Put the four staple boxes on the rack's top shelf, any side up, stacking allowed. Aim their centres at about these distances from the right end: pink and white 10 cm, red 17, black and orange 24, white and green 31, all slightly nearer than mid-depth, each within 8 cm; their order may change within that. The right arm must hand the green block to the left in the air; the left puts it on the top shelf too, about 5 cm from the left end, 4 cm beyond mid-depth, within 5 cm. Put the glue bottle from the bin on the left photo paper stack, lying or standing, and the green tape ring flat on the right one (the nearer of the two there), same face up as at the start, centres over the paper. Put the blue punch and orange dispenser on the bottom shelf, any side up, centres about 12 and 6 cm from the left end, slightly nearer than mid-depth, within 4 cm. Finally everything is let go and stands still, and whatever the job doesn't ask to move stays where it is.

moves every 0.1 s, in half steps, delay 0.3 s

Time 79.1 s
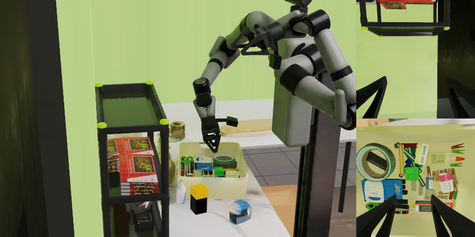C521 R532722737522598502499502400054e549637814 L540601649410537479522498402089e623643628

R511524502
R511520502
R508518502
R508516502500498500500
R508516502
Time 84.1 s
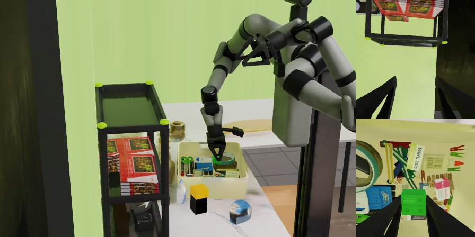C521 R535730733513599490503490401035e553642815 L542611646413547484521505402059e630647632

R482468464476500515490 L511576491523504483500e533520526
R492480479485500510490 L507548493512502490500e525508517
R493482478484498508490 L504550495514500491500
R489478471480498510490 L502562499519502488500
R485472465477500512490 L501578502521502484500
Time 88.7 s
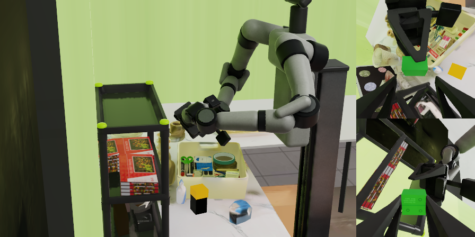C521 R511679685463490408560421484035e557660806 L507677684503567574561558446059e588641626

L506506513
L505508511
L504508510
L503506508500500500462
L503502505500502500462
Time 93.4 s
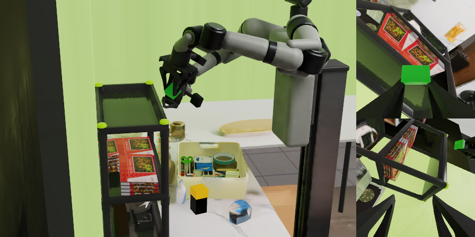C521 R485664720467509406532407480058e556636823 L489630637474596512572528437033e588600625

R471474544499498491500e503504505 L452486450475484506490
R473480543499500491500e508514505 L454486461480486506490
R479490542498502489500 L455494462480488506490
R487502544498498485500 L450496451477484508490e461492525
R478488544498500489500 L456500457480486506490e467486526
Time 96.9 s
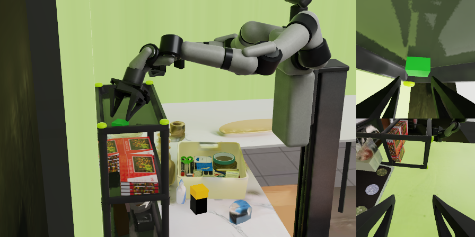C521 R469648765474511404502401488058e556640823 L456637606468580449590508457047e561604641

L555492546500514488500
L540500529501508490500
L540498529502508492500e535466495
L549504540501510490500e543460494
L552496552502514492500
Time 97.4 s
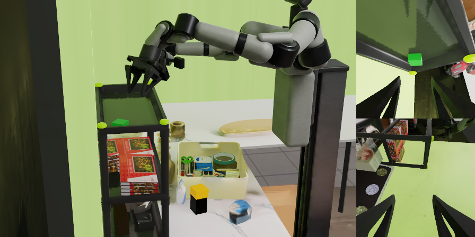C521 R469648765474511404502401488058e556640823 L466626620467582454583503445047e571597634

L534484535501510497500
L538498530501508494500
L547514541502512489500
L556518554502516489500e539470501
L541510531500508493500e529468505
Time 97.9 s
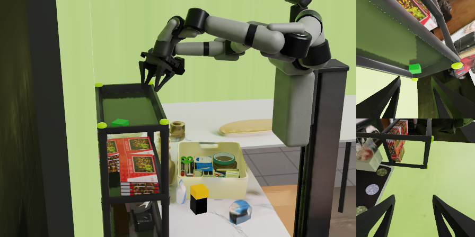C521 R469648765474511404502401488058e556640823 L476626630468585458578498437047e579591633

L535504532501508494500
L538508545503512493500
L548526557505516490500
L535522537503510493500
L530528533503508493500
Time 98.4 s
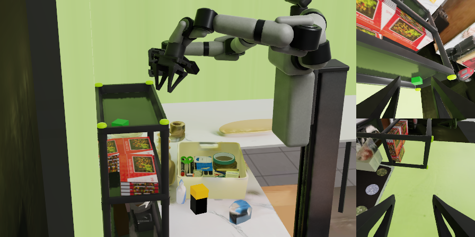C521 R469648765474511404502401488058e556640823 L486630640471588463571493430047e586587632

L531536542504510491500
L535548556504514488500e506492506
L525534539505510492500e505488508
L521530537504510495500
L520534546504512495500
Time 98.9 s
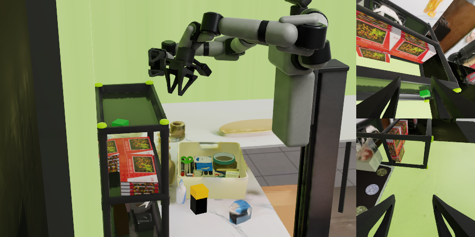C521 R469648765474511404502401488058e556640823 L495637651475591468562490422047e589586632

L528554556504514491500
L521542537502510492500
L518542536503510493500
L521550541505510492500
L529564553505514490500
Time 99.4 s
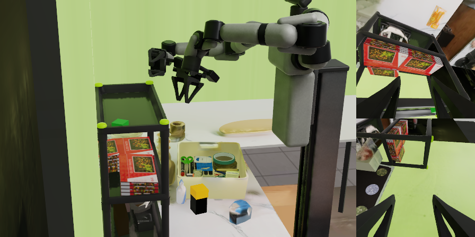C521 R469648765474511404502401488058e556640823 L500647661478594473554489417047e589586633

L521546537502510492500
L518540536503510493500
L521548541503510493500
L530562552505514490500
L524546537505510492500
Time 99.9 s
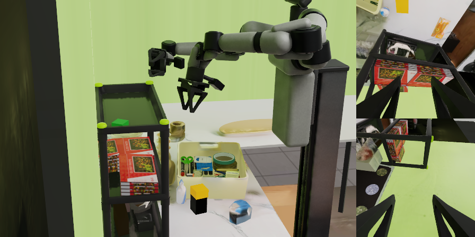C521 R469648765474511404502401488058e556640823 L504657669482596477546488412047e586589632

L520542535503510493500
L524550542503512493500
L533562555505514490500
L525544539505510492500
L521540537504510495500
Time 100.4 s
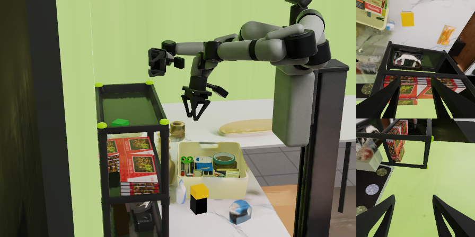C521 R469648765474511404502401488058e556640823 L509668678485597481538488408047e583593632

L526548541503512493500
L534558554504514491500
L527542539505510492500
L524538537506510494500
L527546539504510495500
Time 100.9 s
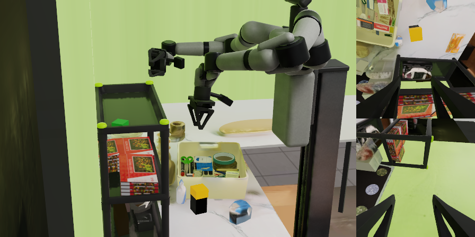C521 R469648765474511404502401488058e556640823 L514680687490598485528488405047e577599633

L537560550505512492500
L529544538505510492500
L525538539506510494500e484542505
L529546538503510493500e484550505
L539558546504512491500
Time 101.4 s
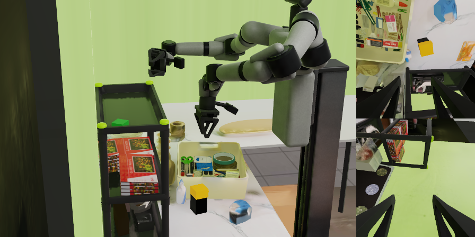C521 R469648765474511404502401488058e556640823 L521691697495599489519490402047e572607635

L528540532503510493500
L527540528501510494500
L530548533501510494500
L539556546504512491500
L530540536505510492500
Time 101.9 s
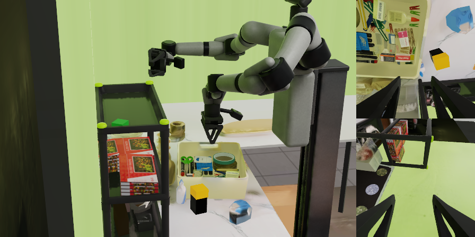C521 R469648765474511404502401488058e556640823 L526700706499600494511494401047e568616637

L525538532504508495500
L532546536504510495500
L542554547505512492500e491562520
L533538533504510495500e497548514
L532538532504510495500
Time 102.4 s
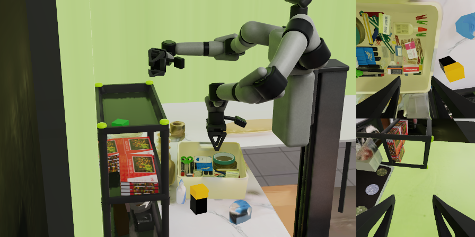C521 R469648765474511404502401488058e556640823 L532711714503600495502495400047e564625641

L530544533502510496500
L538550542503512493500
L539538535503510493500
L524528527502508496500
L522528524502506496500
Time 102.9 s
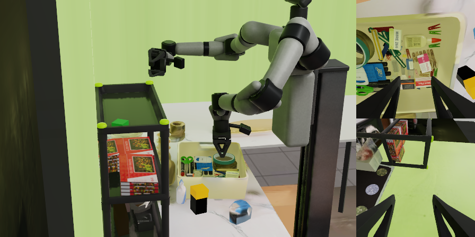C521 R469648765474511404502401488058e556640823 L540722723507600498493499400047e563635645

L524528523502506496500e504534514
L525522520502506496500e506530510
L520518516503504498500
L509514511502504499500
L509512506
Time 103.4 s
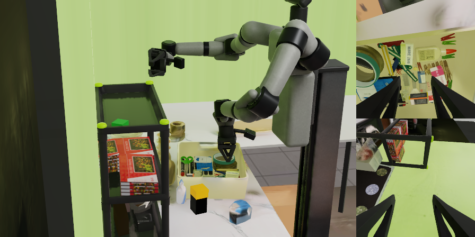C521 R469648765474511404502401488058e556640823 L546729729511599500487502401047e562642650

L511510510
L511510510
L511512507500502500500
L511512507502504499500
L508508505
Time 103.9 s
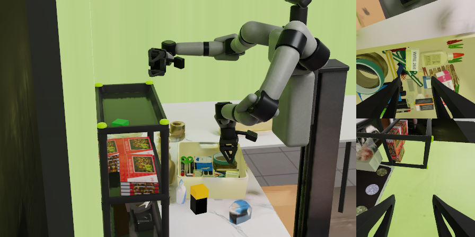C521 R469648765474511404502401488058e556640823 L547731731511599501485502401047e562646651

L506504501
L504502500
L506502501
L504502500
L506502501
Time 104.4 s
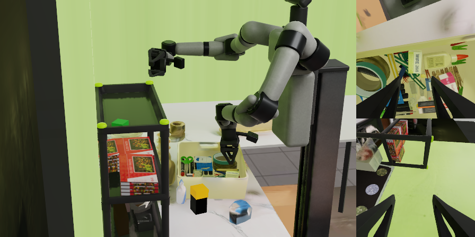C521 R469648765474511404502401488058e556640823 L548733733512599501483503401047e562647652

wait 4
L501522502500502500500
L504540502500504500500
L507546500499506498500
L507524503
L500518504
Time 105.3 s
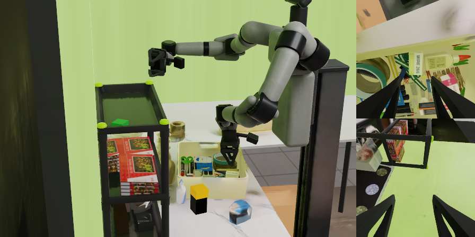C521 R469648765474511404502401488058e556640823 L549735733511599501482503402047e562648653

L499520503
L502522499
L503516501
L503514501
L502514499
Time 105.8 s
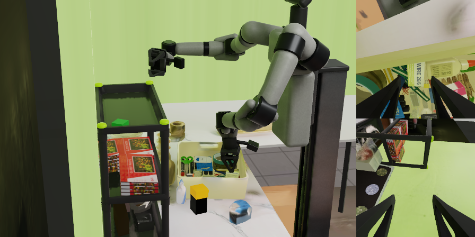C521 R469648765474511404502401488058e556640823 L549742733512599501480503402047e562651656

L502514499
L502514499
L502512499e508514502
L502506499500500500468e507512500
L501502497499498498468
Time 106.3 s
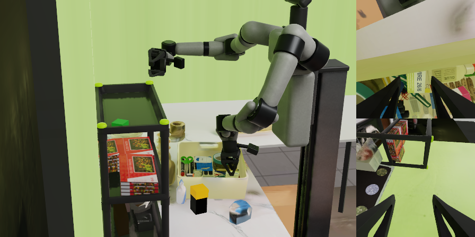C521 R469648765474511404502401488058e556640823 L550746734512599501480503402047e563653657

L495500496498498501480
L493498497498500501488
L493498497498500501489
L495498496498500501489
L498500497
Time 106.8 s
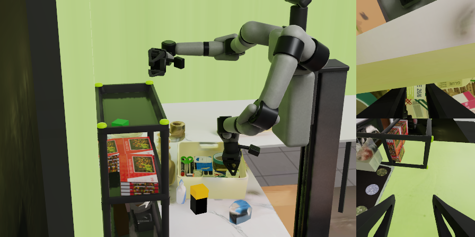C521 R469648765474511404502401488058e556640823 L551747735513599502479505402027e564655658

hold
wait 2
L496478498
L492456498
L478428483
L466416465500500504490
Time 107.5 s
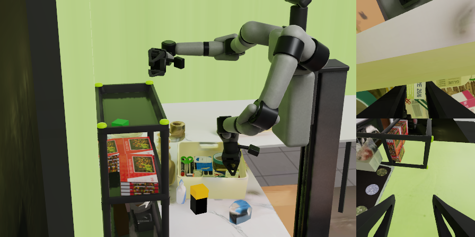C521 R469648765474511404502401488058e556640823 L551747734512599501479504402027e564654657

L454414439498504508490
L451416427496506509490e511436446
L449420419496506509490e516438447
L451424420496504509490
L455428417495506510490
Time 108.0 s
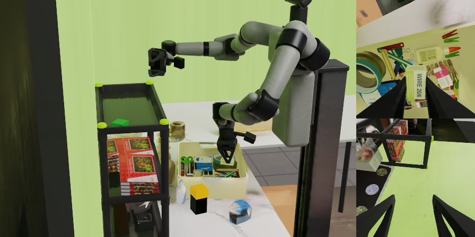C521 R469648765474511404502401488058e556640823 L545731729510600501478504403027e562644650

L451424420496506512490
L453422423498506511490
L455422422498504511490
L456420424498504511490e535448469
L457418425498504511490e534454471
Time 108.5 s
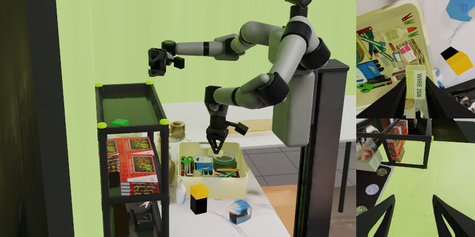C521 R469648765474511404502401488058e556640823 L531710707499600496471496404027e567626638

L463420426496504509490
L466422424495504510490
L462414429496504512490
L463412426496504512490
L465414430495504510490
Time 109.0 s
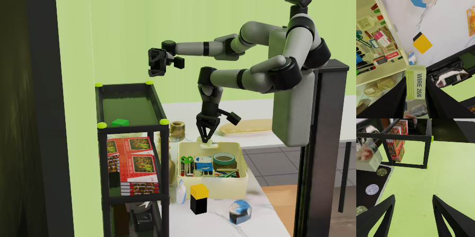C521 R469648765474511404502401488058e556640823 L519691687489599492468489406027e574613632

L464414425493502511490e524470489
L464414425491500513490e521474492
L467416426493500511490
L472418430493500507490
L466408432493498511490
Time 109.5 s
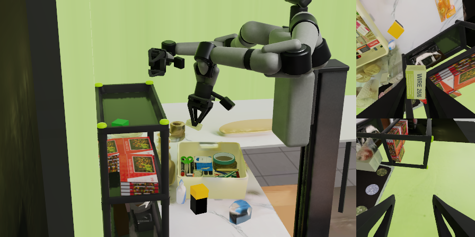C521 R469648765474511404502401488058e556640823 L509668670477596487465479408027e580602629

L464406433491498513490
L464412433491498513490
L456418431491498513490
L450422437491498513490
L449438449490500511490
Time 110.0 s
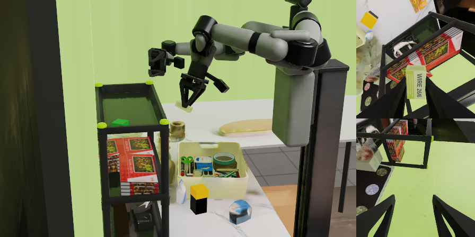C521 R469648765474511404502401488058e556640823 L501646652468592479468469410027e583596629

L450452458492500510490
L452470466495500508490
L470486479
L463496476498500504490
L451500467496502505490e483478525
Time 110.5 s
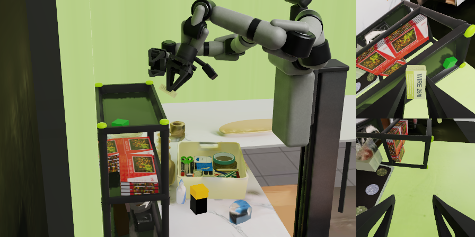C521 R469648765474511404502401488058e556640823 L490629637459586470474458413027e581591632

L443502458494502506490e478472533
L462488477496502505490
L460492482497502507490
L458516482498504504490
L461522475
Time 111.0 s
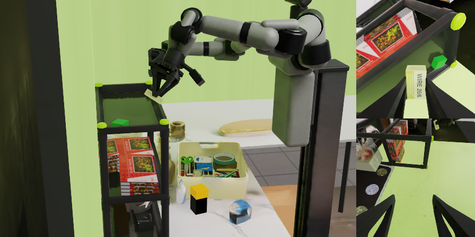C521 R469648765474511404502401488058e556640823 L479629626456583466477453415027e575589636

L469516484498504501490
L476508499
L484512505
L492520503e492492517
L494520499e492488521
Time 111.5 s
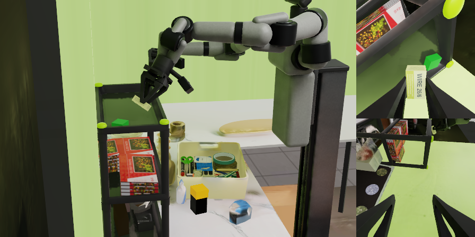C521 R469648765474511404502401488058e556640823 L471633620454581465477450416027e571586643

L494516499
L489502505
L490506504
L493512500e493490519
L494512502e492486524
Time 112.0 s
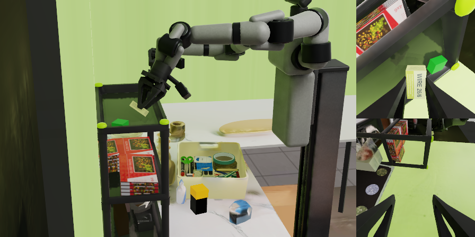C521 R469648765474511404502401488058e556640823 L469637620454581465476450417027e569585645

L497504502498500501515
L493490507499502503515
L495496503500502500512
L498500504
hold
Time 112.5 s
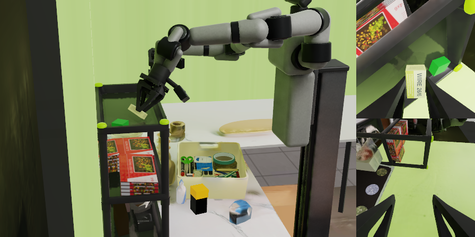C521 R469648765474511404502401488058e556640823 L468639620453581465476450417034e568584648

hold
hold
hold
hold
hold
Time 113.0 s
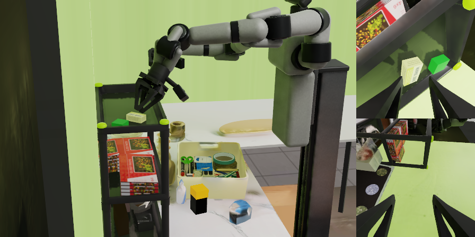C521 R469648765474511404502401488058e556640823 L468639620453581465476450417040e568583648

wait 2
L508478509
L517456520
L538440545503498501500
L557438556507496500500
L563464547506496498510
L562490539508494497510
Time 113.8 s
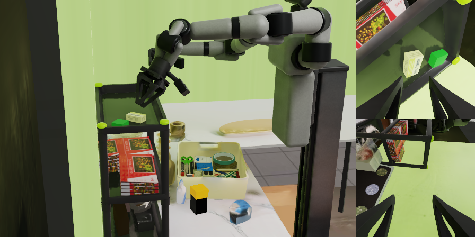C521 R469648765474511404502401488058e556640823 L469634624453581466475451417040e570581649

L562510539510494496507
L544512522505496497500
L538520519505496497500
L540530529508496497500
L548546543511496495500
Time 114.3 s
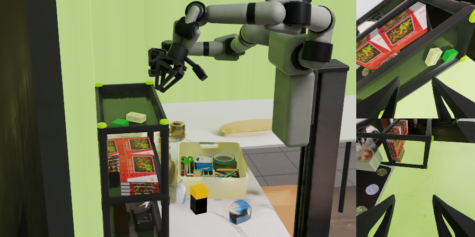C521 R469648765474511404502401488058e556640823 L483629637455585472476458413049e582574646

L531528526506498498500
L522528524504496500500
L522542531506496498500
L530560543508496495500e505518482
L521540525505496497500e504516483
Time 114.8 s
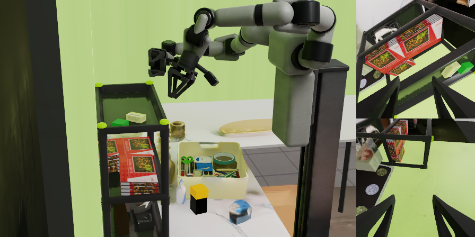C521 R469648765474511404502401488058e556640823 L492637645458588476477464410049e587573644

L518544524505494497500
L518552531506494498500
L523564544507496496500
L515542528505496497500
L514544526504496495500
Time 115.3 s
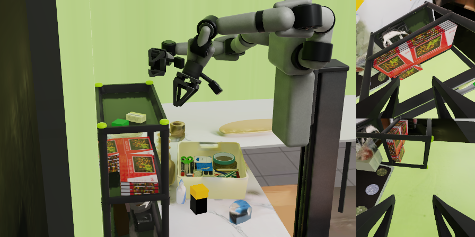C521 R469648765474511404502401488058e556640823 L496647652460589478480469407049e588575642

L514552536505494497500
L522566550506494494500e483528485
L518548536504496495500e487526487
L514544534507496496500
L515548535505492497500
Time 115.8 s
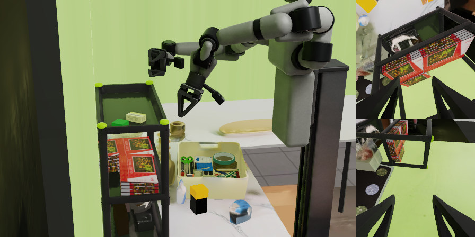C521 R469648765474511404502401488058e556640823 L499659660463591480484473405049e586578641

L522560545505492497500
L522550538504496495500
L518542536504496495500
L517548539504492495500
L524560553506494494500e473540491
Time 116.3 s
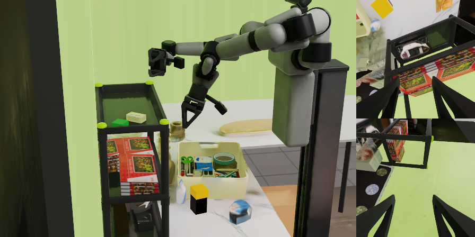C521 R469648765474511404502401488058e556640823 L502671669466592483488478403049e582583639

L523548540503496493500e482534490
L521544537504494495500
L517544541505492497500
L525556555506492494500
L529548538503496493500
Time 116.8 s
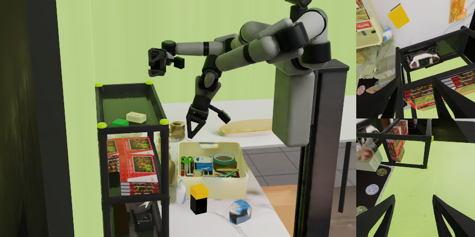C521 R469648765474511404502401488058e556640823 L506683677469594484493481402049e577590638

L525542539503496493500
L524546542504492495500
L526556552506490494500e473556498
L529544538503494493500e483546496
L527540539503494493500
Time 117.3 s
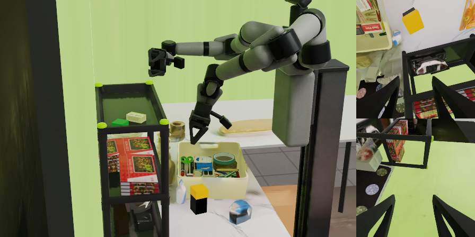C521 R469648765474511404502401488058e556640823 L509692686471595485499484401049e573595639

L520542542502492496500
L529554553504492495500
L528542537503494493500
L524540530502494496500
L521546534502490496500
